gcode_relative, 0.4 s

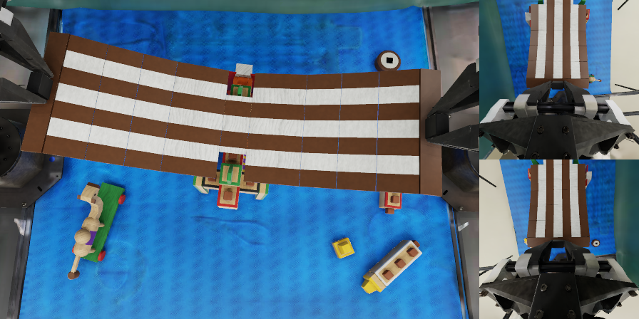R -18 -227 311, 4 37 -93, 99 -10 0, 25. L 30 254 308, -4 -38 -93, -99 10 0, 25. Camera -138 9 678, 20 0 -98, 1 -100 0

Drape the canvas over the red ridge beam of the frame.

T1 G91 G1 X0.3 Y-0.1 Z-6.3 A0.0 B0.0 C0.0 S0.1
T2 G91 G1 X-0.4 Y0.6 Z-6.4 A0.0 B0.0 C0.0 S0.0
